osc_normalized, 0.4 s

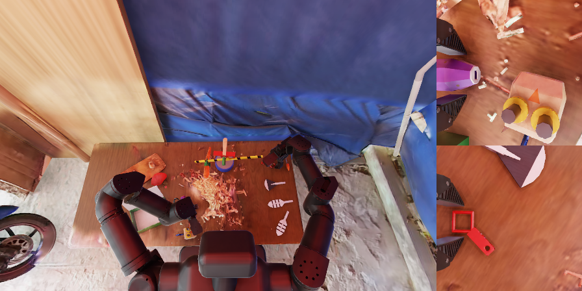R 566 -314 10, 0 0 -100, 83 56 0, 46. L 298 186 18, 23 11 -97, -40 91 1, 59. Camera 64 8 1268, 45 1 -90, -1 -100 -1

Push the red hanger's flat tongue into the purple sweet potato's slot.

[0.000, 0.000, 0.018, -0.004, 0.002, 0.003, 0.99, 0.000, 0.000, 0.000, 0.000, 0.000, 0.000, 1.00]
